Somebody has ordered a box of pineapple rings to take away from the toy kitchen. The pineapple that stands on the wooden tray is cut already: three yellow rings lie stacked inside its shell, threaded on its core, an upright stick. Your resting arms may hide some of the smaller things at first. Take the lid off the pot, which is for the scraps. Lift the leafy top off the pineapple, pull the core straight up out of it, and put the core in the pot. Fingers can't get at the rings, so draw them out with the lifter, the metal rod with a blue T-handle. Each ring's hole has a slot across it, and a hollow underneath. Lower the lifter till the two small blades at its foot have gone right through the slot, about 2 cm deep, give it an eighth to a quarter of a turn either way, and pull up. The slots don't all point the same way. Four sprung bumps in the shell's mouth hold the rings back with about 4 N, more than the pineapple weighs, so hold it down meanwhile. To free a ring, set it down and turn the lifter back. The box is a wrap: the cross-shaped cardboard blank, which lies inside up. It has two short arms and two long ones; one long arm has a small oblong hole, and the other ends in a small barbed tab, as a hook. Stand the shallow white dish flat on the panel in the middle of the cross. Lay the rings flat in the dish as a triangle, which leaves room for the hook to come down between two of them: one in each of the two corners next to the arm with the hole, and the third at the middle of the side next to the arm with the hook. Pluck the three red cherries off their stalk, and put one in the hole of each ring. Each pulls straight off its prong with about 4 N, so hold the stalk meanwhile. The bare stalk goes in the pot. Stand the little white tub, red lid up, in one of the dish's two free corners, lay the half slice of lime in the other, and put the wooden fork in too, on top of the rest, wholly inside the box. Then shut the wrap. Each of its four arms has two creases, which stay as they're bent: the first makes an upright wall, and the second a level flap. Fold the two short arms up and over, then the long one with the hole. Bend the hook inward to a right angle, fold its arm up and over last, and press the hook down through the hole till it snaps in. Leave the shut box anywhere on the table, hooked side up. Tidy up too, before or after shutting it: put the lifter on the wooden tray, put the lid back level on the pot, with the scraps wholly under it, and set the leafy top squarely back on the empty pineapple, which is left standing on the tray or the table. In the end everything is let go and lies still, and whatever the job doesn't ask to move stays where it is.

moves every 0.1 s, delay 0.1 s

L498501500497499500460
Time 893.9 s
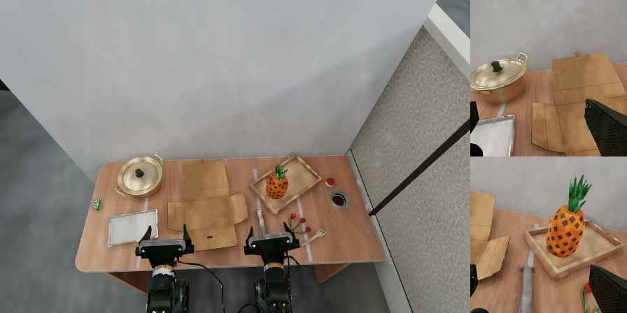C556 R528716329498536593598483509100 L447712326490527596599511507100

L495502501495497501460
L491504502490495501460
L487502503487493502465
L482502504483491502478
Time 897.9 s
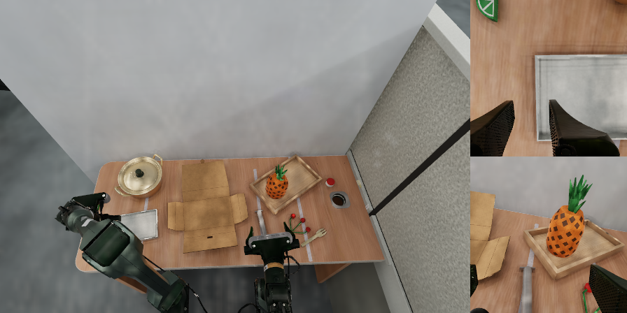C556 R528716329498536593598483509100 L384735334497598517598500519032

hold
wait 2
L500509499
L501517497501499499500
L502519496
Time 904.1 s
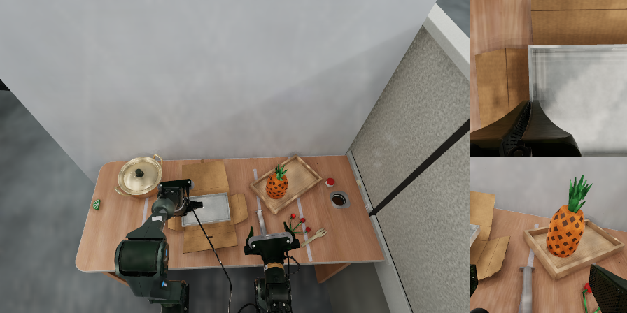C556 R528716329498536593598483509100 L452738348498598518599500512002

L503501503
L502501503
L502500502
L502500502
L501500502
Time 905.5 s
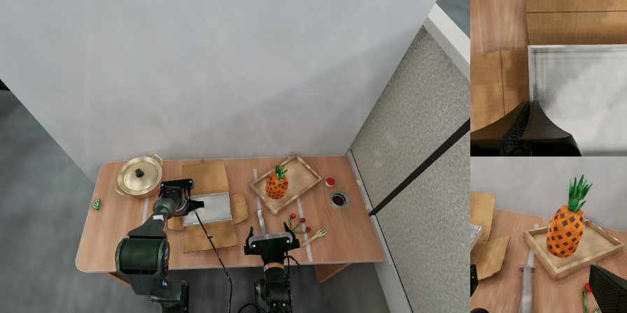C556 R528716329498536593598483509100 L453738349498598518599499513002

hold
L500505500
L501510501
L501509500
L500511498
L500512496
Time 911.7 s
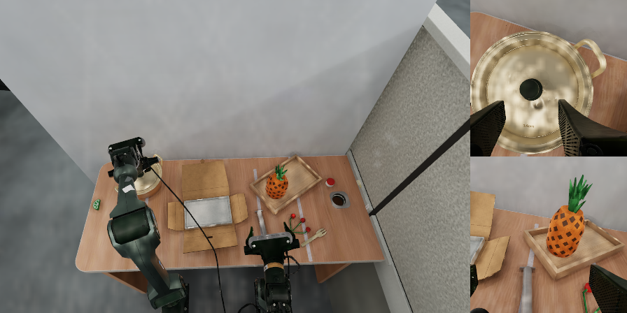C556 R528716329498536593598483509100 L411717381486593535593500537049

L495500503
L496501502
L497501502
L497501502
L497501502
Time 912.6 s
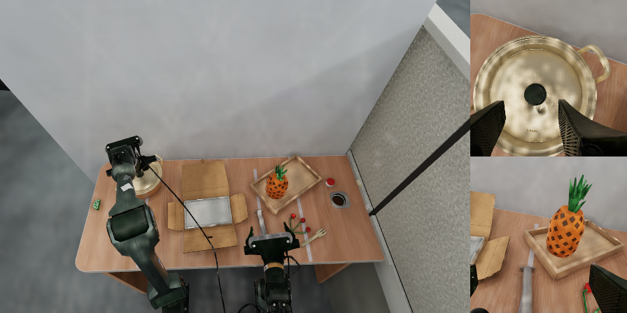C556 R528716329498536593598483509100 L410717382486593535592500538049

L499509502
L498517503
L498519504
L497519505501499501500
L497517505
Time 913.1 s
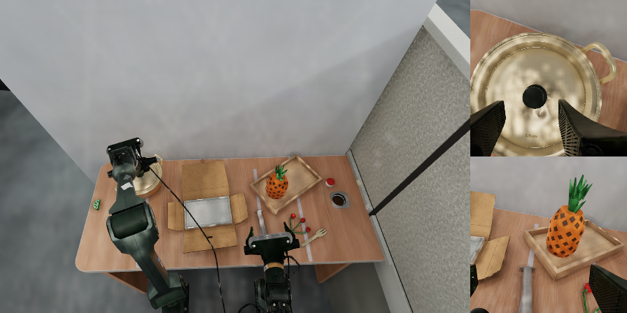C556 R528716329498536593598483509100 L409722383486593534592500538049

L498514505
L498512505
L498509504
L499509503
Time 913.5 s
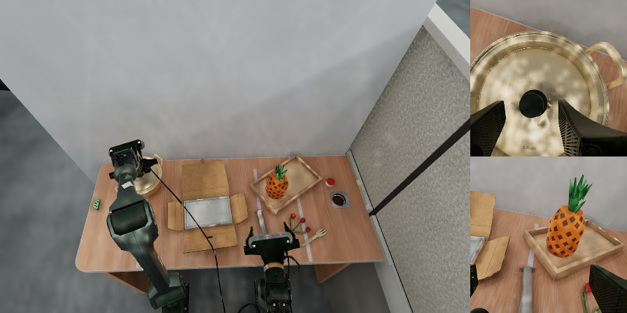C556 R528716329498536593598483509100 L409725384486593534592500538049

L499509503
L498509504
L499509503
L499506502
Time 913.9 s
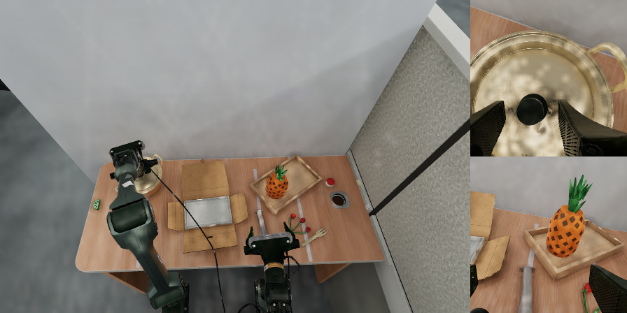C556 R528716329498536593598483509100 L408728385486593534592500538049

L499503502
L500502501
hold
L500501501501500501460
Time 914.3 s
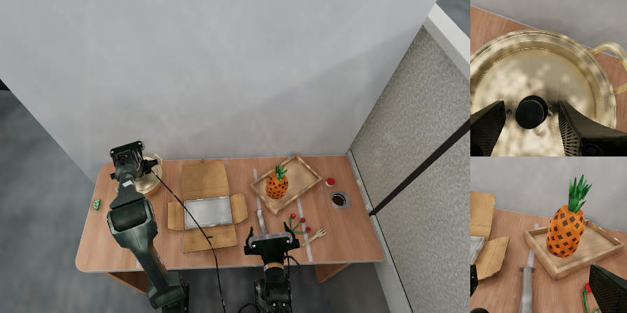C556 R528716329498536593598483509100 L408728385486593534592500538049

L500501501501500501460
L500501500501500500473
L501501500500500500486
L501501499500500500486
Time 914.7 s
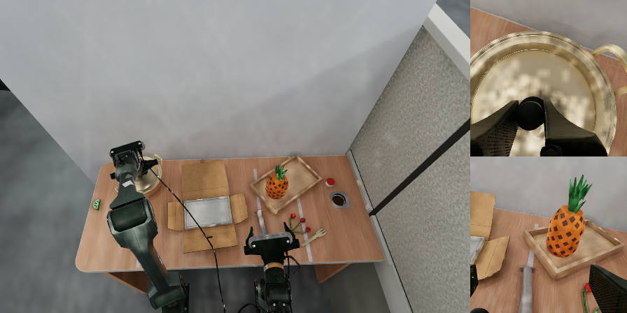C556 R528716329498536593598483509100 L408728386486593535592500538022

L500501499500500500486
hold
hold
hold
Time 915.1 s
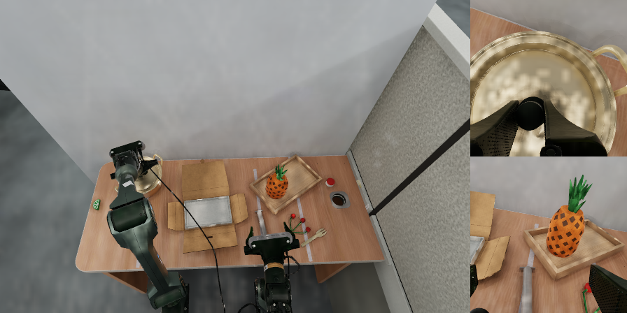C556 R528716329498536593598483509100 L408728386486592535592500539022

hold
L501488499
L501474499
L501459490
L501445484
L502443469502499501490
L502448456
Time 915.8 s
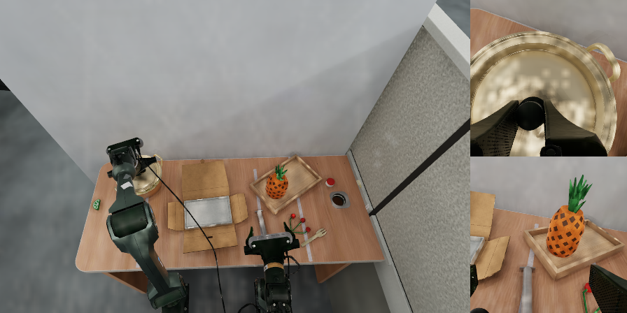C556 R528716329498536593598483509100 L409719382486593534592500539022

L502464451501499501490
L503478451500499500490
L504486455
L504497458500499499490
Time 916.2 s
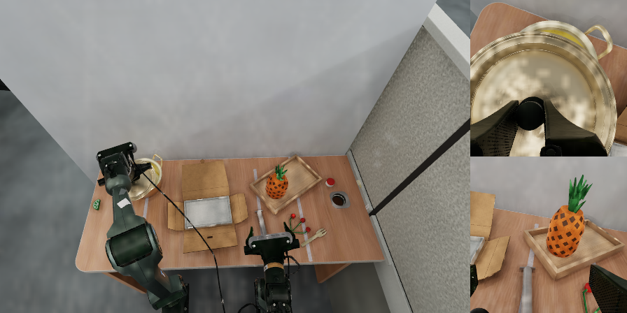C556 R528716329498536593598483509100 L410708365484593534591500541022

L504506460
L503512462
L502516467502499501490
L501518471503499501490
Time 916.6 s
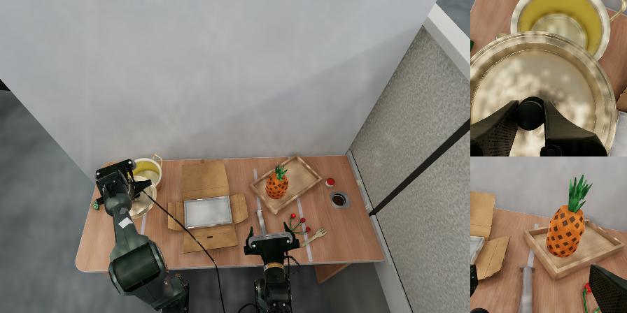C556 R528716329498536593598483509100 L412713350486594531591500542022

L501520473503499501490
L499511484503500501490
L499515488503500501490
L499520489504500502490
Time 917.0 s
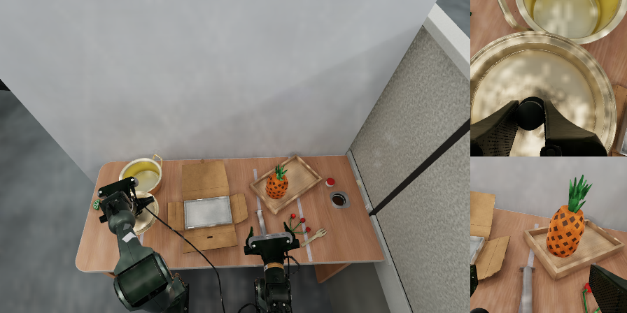C556 R528716329498536593598483509100 L414721342486594531590500543022

L499522489504500502490
L498525494503500501490
L496525500503500501490
L496524503503500501490
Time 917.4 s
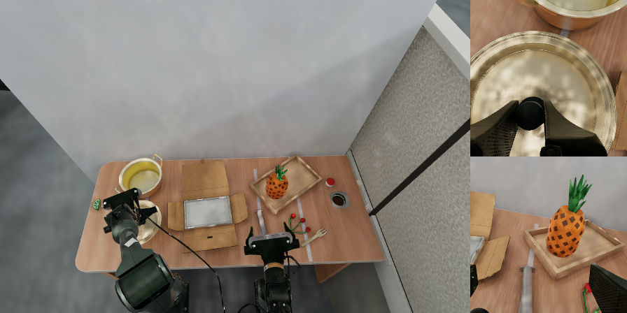C556 R528716329498536593598483509100 L414731338485593532590499543022

L496515504
L497512504
L496512505
L497513504
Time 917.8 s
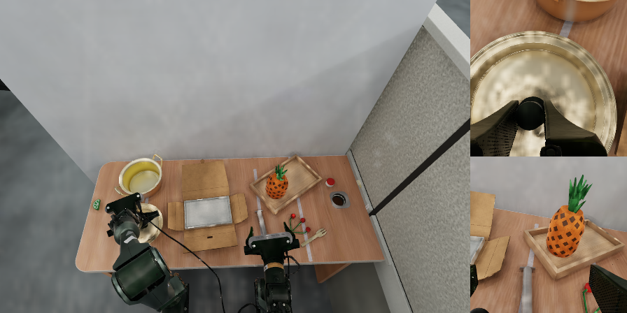C556 R528716329498536593598483509100 L414736338485593533590499543022

L497511504
L497508504
L497504504
L497504503
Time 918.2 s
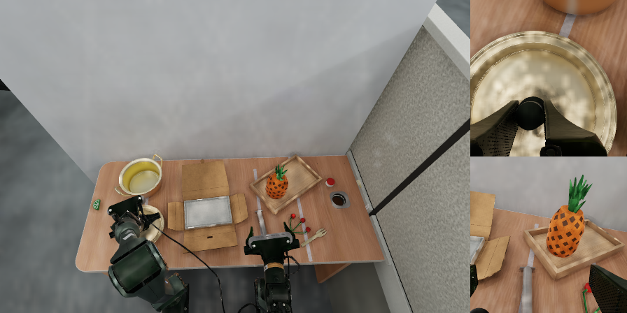C556 R528716329498536593598483509100 L414741338485593533590499543022

L497505503
L497507503
L497506503
L497503503
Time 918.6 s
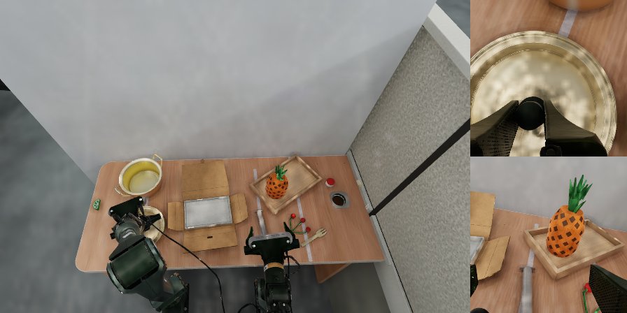C556 R528716329498536593598483509100 L414743338485593534590499543022

L497500503
L497499503
L497499503
L497499503
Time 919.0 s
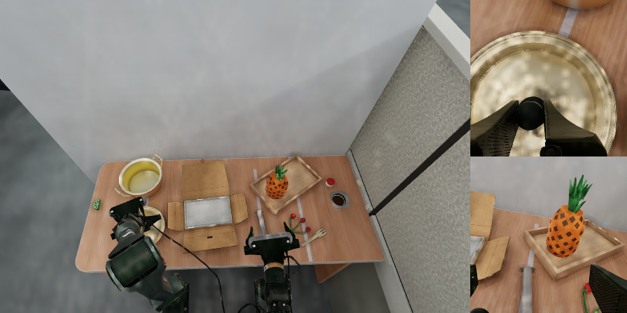C556 R528716329498536593598483509100 L414744338485593534590499543022

L498498503
L498498503
L498498502
L498498502
L498498502
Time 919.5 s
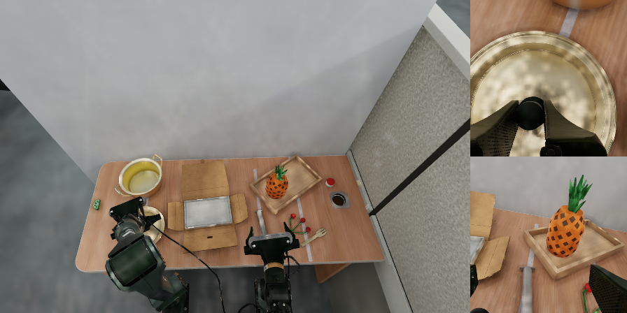C556 R528716329498536593598483509100 L414744338485593534590499543022

hold
hold
hold
hold
R501499503497501501475 L500500500500500500523
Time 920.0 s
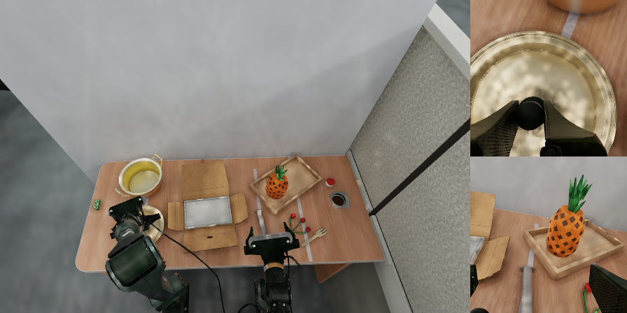C556 R528716329498536593598483509100 L414743339485593534590499543022

R502499505494502501475 L501500500500500500523
R505495513492504503487 L501500500500500500516
R508490519491506504500 L501501499
R511485530495507506500 L501494499
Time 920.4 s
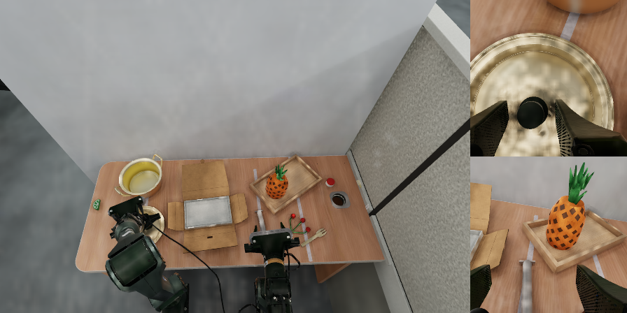C556 R529717332500546589599486507075 L414743339485593535590499543044

R514483537498509507500 L501487499
R516482541500510508500 L501482499
R512485530502507505500 L502486499
R511486529504506504500 L502486498
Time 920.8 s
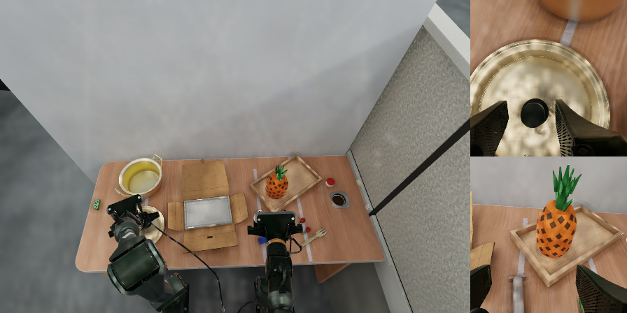C556 R533713343505550587600492499075 L413739339484592535590500543044

R511488529505506504500 L502486497
R512487530505507504500 L502485497
R511486527506506503500 L502487497
R509488521505505502500 L502490497
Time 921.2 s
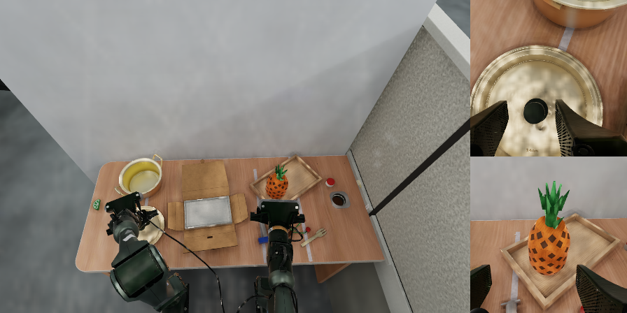C556 R536711351508547588600497493075 L413735339484592535591499542044

R507490517504504501500 L502494497
R507492515503504500500 L502497497
R506493514503503500500 L502498497
R505493513503503499500 L502498498
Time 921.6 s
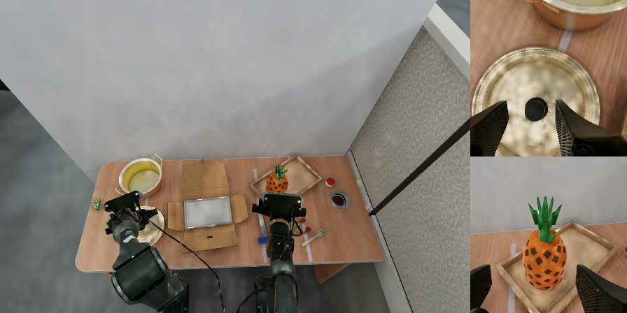C556 R538709355510545589599499489075 L413734339484592535590499543044

R505493512503502499500 L501499498
R504493511503502499500
R504493511503502500500
R503494509
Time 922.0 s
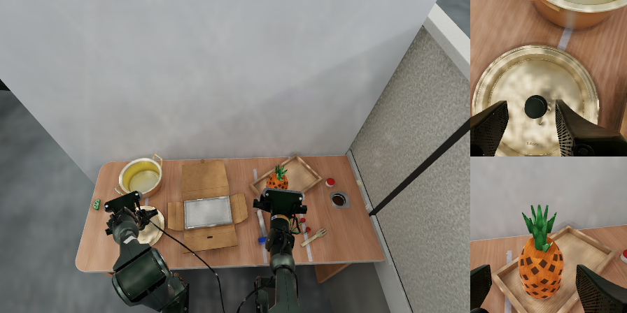C556 R539708358512543589599500487075 L414734338485593534590499543044

R502495507
R501497504
R501497503
R501496503
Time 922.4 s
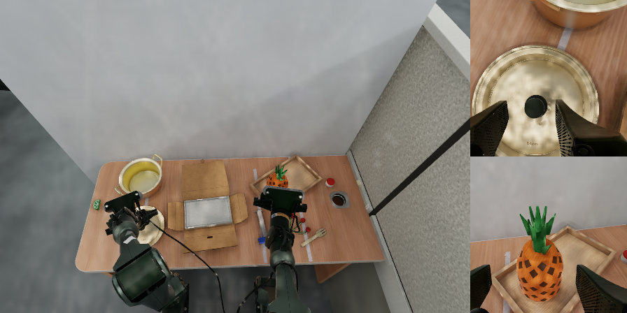C556 R539708359513544589599500486075 L414734338485593534590499543044

R501497503
R501497503
R501498502
hold
hold
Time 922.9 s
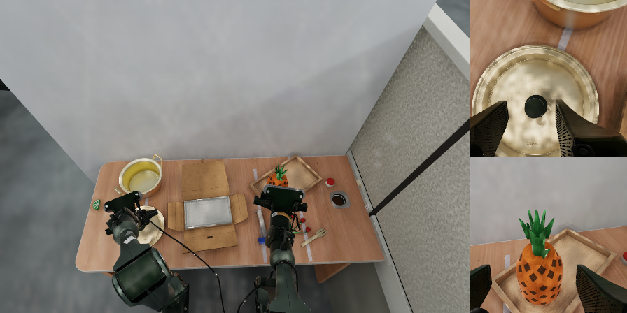C556 R539708360513543589599500485075 L414734338485593534590499543044

hold
hold
R502504511
R504507522
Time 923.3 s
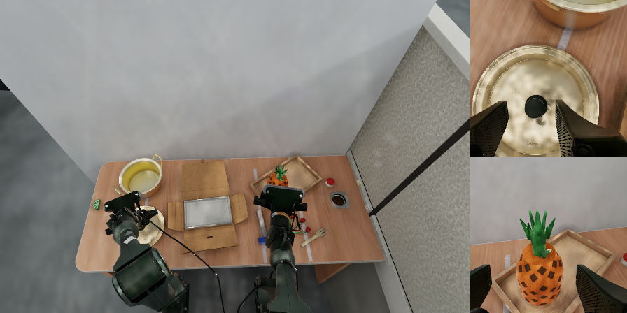C556 R539707360513543590599500486075 L414734338485593534590499543044

R506508530
R507510529501501499500
R507507524
R506506520
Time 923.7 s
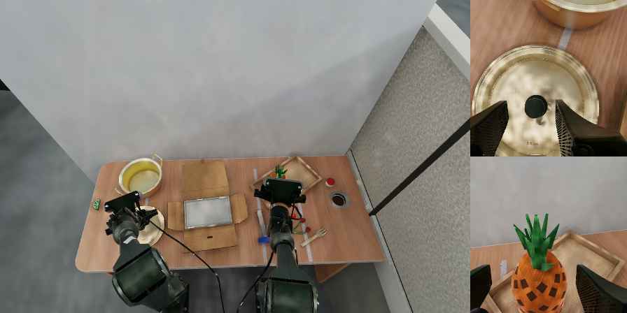C556 R541712370513544589599499486075 L414734338485593534590499543044

R505505516
R504505513
R504504511
R504503508
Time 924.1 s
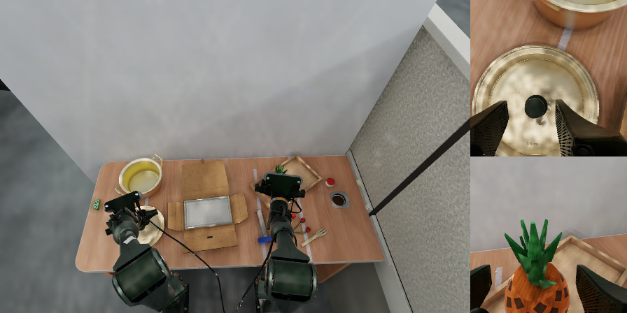C556 R541714375513543589599499486075 L414734338485593534590499543044

R504502507
R503503507
R503503508
R503502507
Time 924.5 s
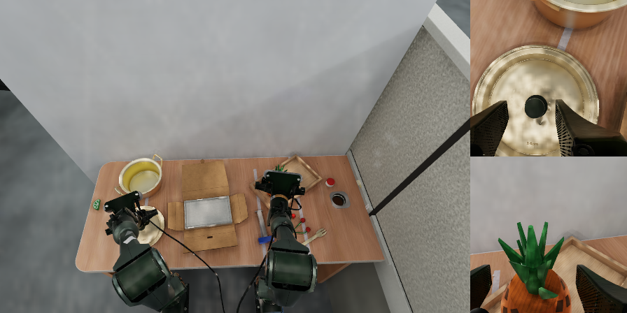C556 R542715378513543589599499486075 L414734338485593534590499543044

R503501504
R502500501
R502500500
R502499499
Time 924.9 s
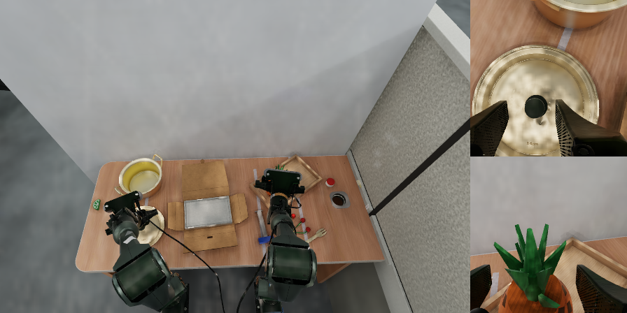C556 R542716379513543589599499486075 L414734338485593534590499543044

R502499499500500500460
R502500499500500500460
R501500499500500500460
R500499500500500500467
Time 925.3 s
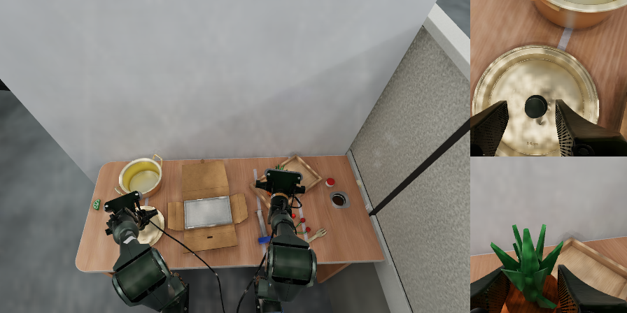C556 R543716379513543589599499485030 L414734338485593534590499543044

R500500500500500500478
R500500500500500500478
R500500500500500500478
hold
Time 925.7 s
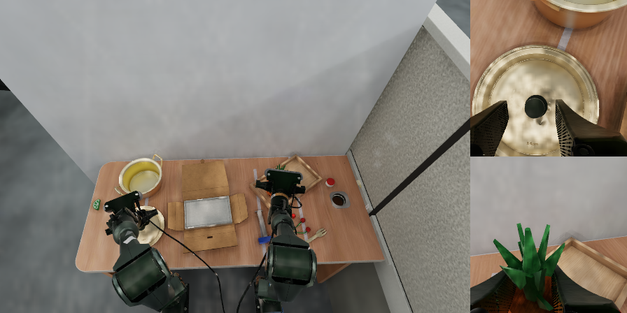C556 R543716379513543589599499485030 L414734338485593534590499543044

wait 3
R500485499 L511491503502504502496
R500471499 L523483506504508503500
R509455503503502499490 L539475509507514504500
R519447507505505499490 L550473509508518503500
R529457511506507499490 L550477507507518502500
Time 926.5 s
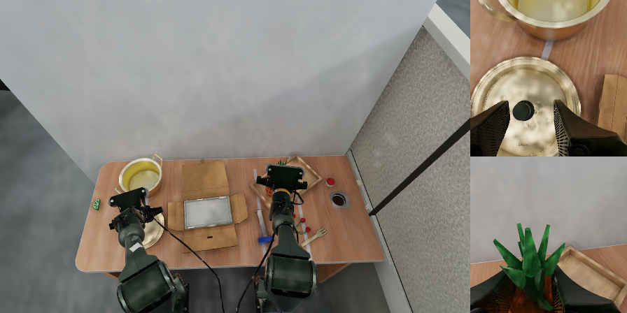C556 R545704380515541590599498484030 L422725342484588544595502531041

R534469513505507499490 L545482506505516501500
R537478514505507499490 L541485506504514500500
R526488510503505499490 L529492503502510500500
R527497511501505499490 L529492504501510500500
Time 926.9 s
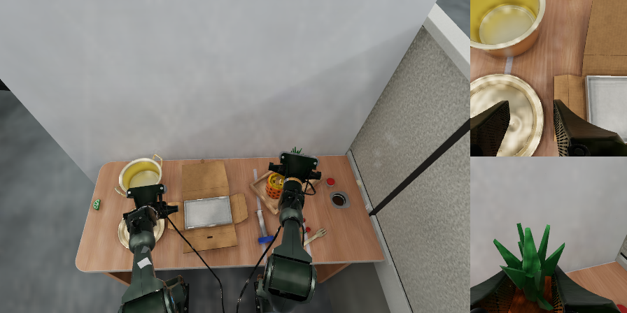C556 R556695385523535591597499476030 L435719345491585552599502514041

R532502514500505499490 L532490506501512500500
R539502517500506499490 L537487508502514499500
R529500514501504500490 L528490506502510499500
R529501514501504499490 L530491506501510499500
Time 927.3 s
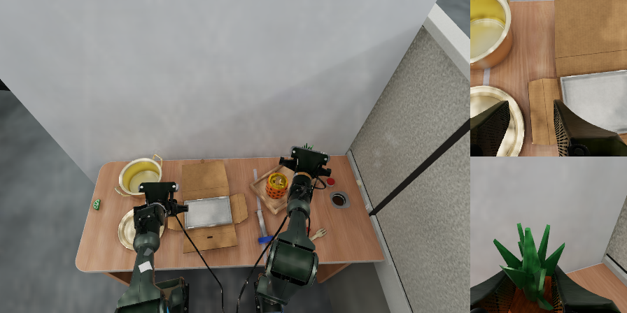C556 R567697389529536588595498469030 L444716348497584554600503500041

R532504515501504499490 L535491507500512499500
R538506517501504499490 L540490508500514499500
R528504513501503500490 L529494506500511500500
R528505513501503500490 L530497506498510500500
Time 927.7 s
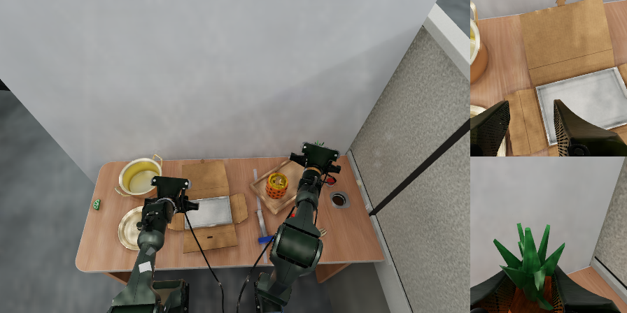C556 R578700394533537587594498465030 L455712350505583556599503487041

R530506515 L535498507497512500500
R537509517501503499490 L541498508496514499500
R527507513 L531499506497510499500
R526509513501502500490 L532500505497510500500
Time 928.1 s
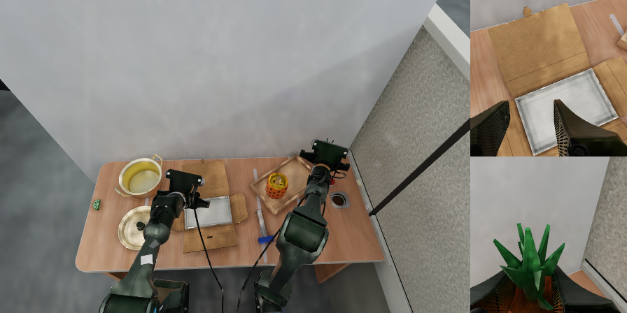C556 R587704398536538585592498462030 L464710353512584553597503475041

R528511515501502500490 L537499506496510500500
R534514517 L543498508496512500500
R526511512500501500490 L532499506497508500500
R523515511500501501490 L532499506497508500500
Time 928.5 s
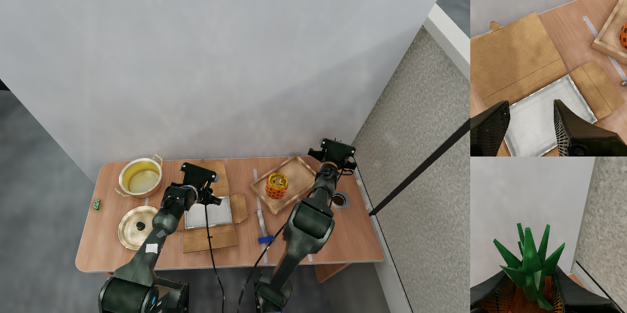C556 R598710403538539584591498459030 L476709356519585549593502462041

R523519511499501501490 L535499506497509500500
R526525513498501501490 L541498507497510500500
R520519509 L531500505497507500500
R516521508 L533501505498506500500
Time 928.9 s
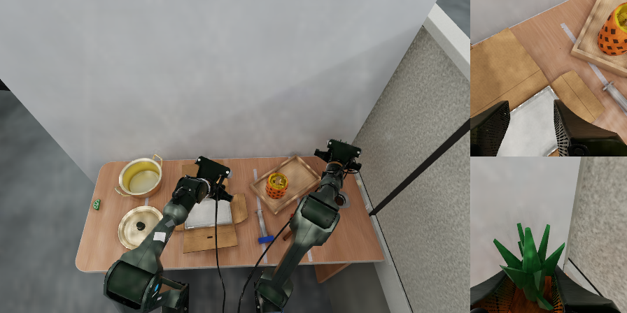C556 R605718407539542582591498458030 L487707359524586546588501453041

R515524508500500501490 L537501506498507501500
R516527509 L544500507498508501500
R511519506 L531501505498506501500
R506516504 L531503505498505501500
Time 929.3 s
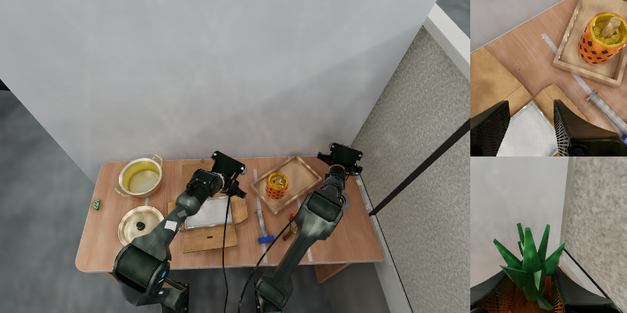C556 R609727408538544581591499458030 L497706362526586544585501447041

R503514503 L535504506497506501500
R502516504 L543505507497507501500
R502511502 L531505504498505501500
R502508501 L532507504498504501500
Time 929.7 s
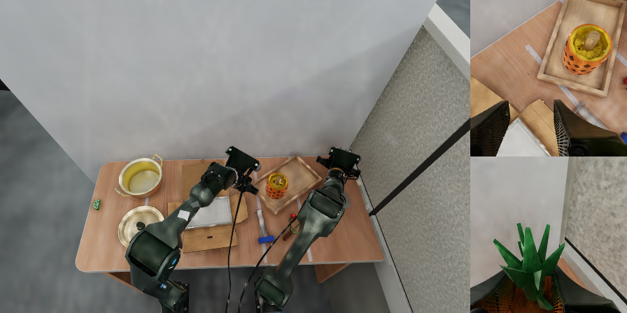C556 R609734409537544582591499459030 L509706365529587541581501441041

R502506500 L535509505497504501500
R502507500 L542510507497505502500
R501506500 L530509503497504501500
R501503500 L530511503497504502500
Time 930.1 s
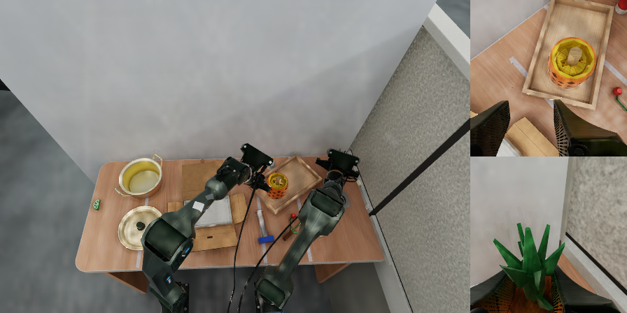C556 R610737409538543582591499459029 L519708368530588538578500438041

L531513504497504502500
L532514504498504502500
L529513502498503502500
L520510501
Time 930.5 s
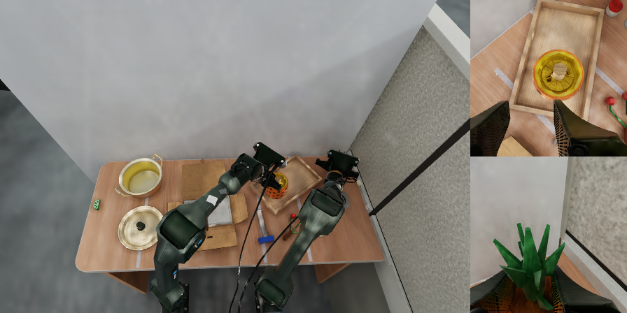C556 R610737409538543582591499459029 L529712371530589535575500434041

L516509500
L514508500498501501500
L514509500
L513508499
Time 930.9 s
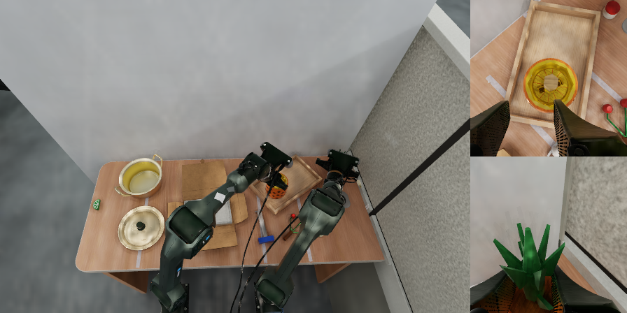C556 R610737410538542582591499459029 L533713372530589534575500433041

L512508498
L511507498499501501500
L511507499
L511507499
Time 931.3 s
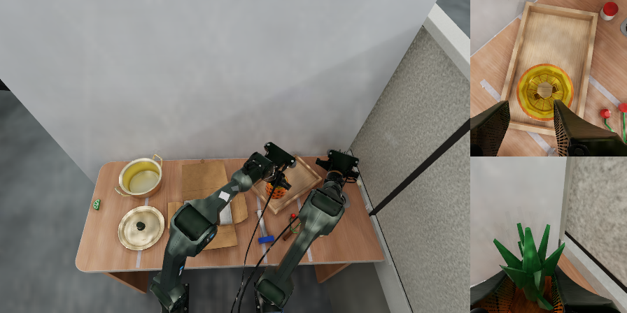C556 R610737409538542582591499459029 L536714373530589534574500433041

L508506498
L505505497
L503504497
L503504497
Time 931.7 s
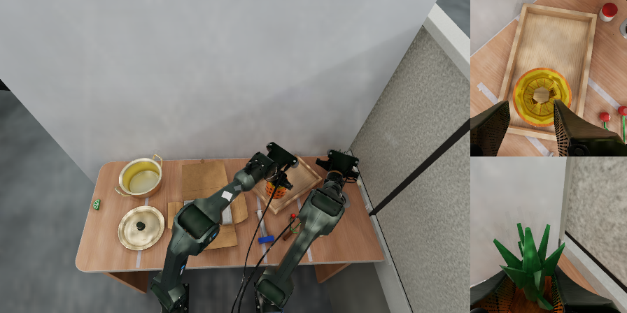C556 R610737409538542582591499459029 L537715373530589533574500433041

L503504497
L503504497
L503503497
L502502498
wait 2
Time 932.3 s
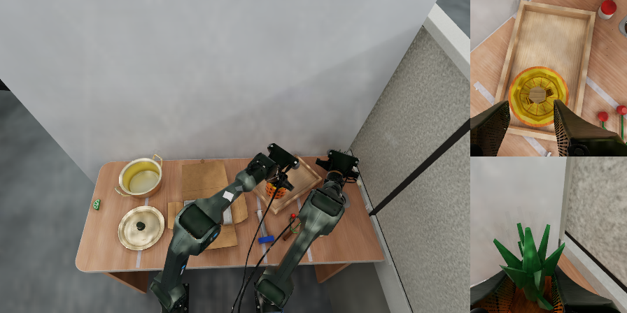C556 R610737409538542582591499459029 L538716373529590533574500433041

hold
R500500500499500500531 L503506501500501499500
R500500500499500500531 L506511503
R500500500499500500523 L508517505
